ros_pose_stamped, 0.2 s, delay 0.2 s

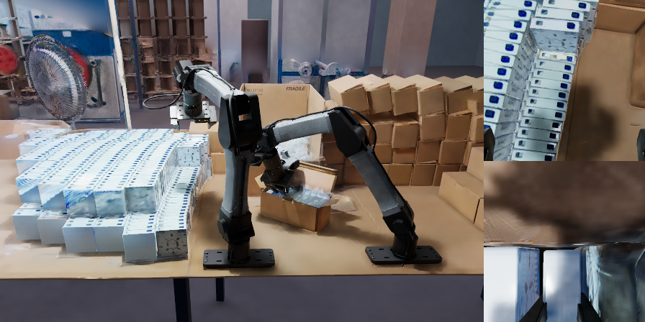R 264 76 84, 34 -32 -88, -62 -78 4, 19. L 333 377 304, 63 8 -77, 13 -99 0, 98. Camera -912 252 664, 93 -3 -37, -3 -100 0
right_pose: {position: {x: 0.2636, y: 0.0761, z: 0.0842}, orientation: {x: 0.918, y: -0.314, z: 0.221, w: 0.098}}
right_gripper: {position: 0.0194}
left_pose: {position: {x: 0.3332, y: 0.3769, z: 0.3039}, orientation: {x: -0.940, y: -0.063, z: -0.336, w: 0.021}}
left_gripper: {position: 0.0979}

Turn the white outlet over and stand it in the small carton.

right_pose: {position: {x: 0.2664, y: 0.0784, z: 0.0842}, orientation: {x: 0.918, y: -0.314, z: 0.221, w: 0.098}}
right_gripper: {position: 0.0347}
left_pose: {position: {x: 0.3332, y: 0.3770, z: 0.3041}, orientation: {x: -0.940, y: -0.063, z: -0.336, w: 0.021}}
left_gripper: {position: 0.0982}
